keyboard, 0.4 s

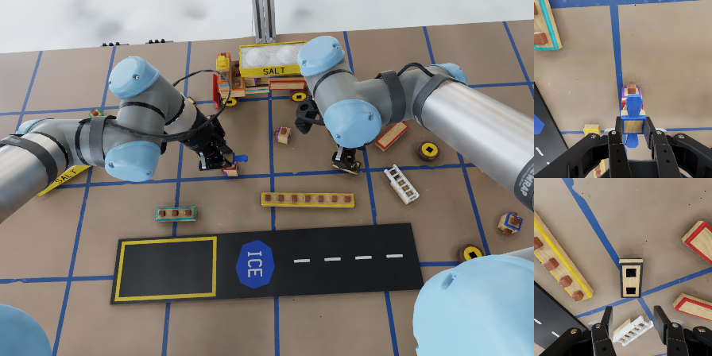R 170 734 365, 35 92 -16, 41 0 91, 53. L -139 727 370, 34 94 0, 2 0 100, 31. Camera 807, -5 92 40, 100 6 0

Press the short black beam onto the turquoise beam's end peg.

R> x1 L> f3 x31
